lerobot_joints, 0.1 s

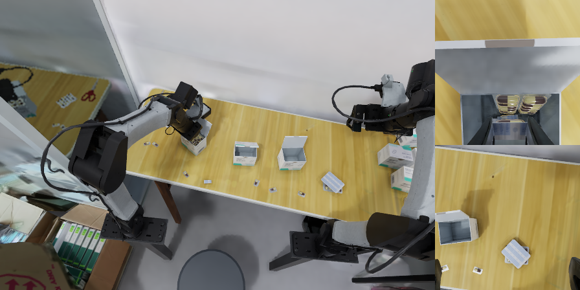R joints -12 77 99 -84 -7 -11, 276 -349 310, 46 2 -89, 1 -100 -2, 98. L joints -22 95 66 -40 5 14, 340 156 95, 31 -22 -93, -60 -80 -1, 25. Camera -156 41 862, 51 2 -86, 9 -100 2
{"right_j1.pos": -12.2, "right_j2.pos": 77.4, "right_j3.pos": 98.9, "right_j4.pos": -84.5, "right_j5.pos": -6.8, "right_j6.pos": -10.6, "right_grip.pos": 100, "left_j1.pos": -21.9, "left_j2.pos": 94.8, "left_j3.pos": 65.8, "left_j4.pos": -39.5, "left_j5.pos": 5.1, "left_j6.pos": 14.3, "left_grip.pos": 25}

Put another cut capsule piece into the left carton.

{"right_j1.pos": -12.2, "right_j2.pos": 77.4, "right_j3.pos": 98.9, "right_j4.pos": -84.5, "right_j5.pos": -6.8, "right_j6.pos": -10.6, "right_grip.pos": 100, "left_j1.pos": -21.9, "left_j2.pos": 96.5, "left_j3.pos": 62.5, "left_j4.pos": -34.6, "left_j5.pos": 5.1, "left_j6.pos": 14.2, "left_grip.pos": 24}
